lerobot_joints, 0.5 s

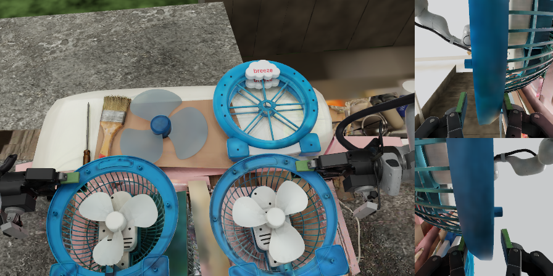R joints -30 38 6 -123 67 88 103, 462 -206 148, 5 100 -3, -13 3 99, 45. L joints 13 55 21 -101 -72 63 -106, 494 296 123, -2 -100 2, 1 -2 -100, 48. Camera 126 37 892, 51 -5 -86, -10 -99 0
{"right_j1.pos": -29.8, "right_j2.pos": 38.2, "right_j3.pos": 6.1, "right_j4.pos": -123.5, "right_j5.pos": 67.1, "right_j6.pos": 88.0, "right_j7.pos": 103.0, "right_grip.pos": 53, "left_j1.pos": 13.4, "left_j2.pos": 55.0, "left_j3.pos": 20.8, "left_j4.pos": -100.5, "left_j5.pos": -71.8, "left_j6.pos": 63.3, "left_j7.pos": -105.7, "left_grip.pos": 56}

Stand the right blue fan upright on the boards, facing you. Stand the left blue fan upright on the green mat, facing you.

{"right_j1.pos": -30.1, "right_j2.pos": 37.9, "right_j3.pos": 6.4, "right_j4.pos": -123.8, "right_j5.pos": 68.2, "right_j6.pos": 88.3, "right_j7.pos": 102.7, "right_grip.pos": 0, "left_j1.pos": 13.3, "left_j2.pos": 53.8, "left_j3.pos": 20.8, "left_j4.pos": -102.7, "left_j5.pos": -73.5, "left_j6.pos": 65.3, "left_j7.pos": -104.7, "left_grip.pos": 0}
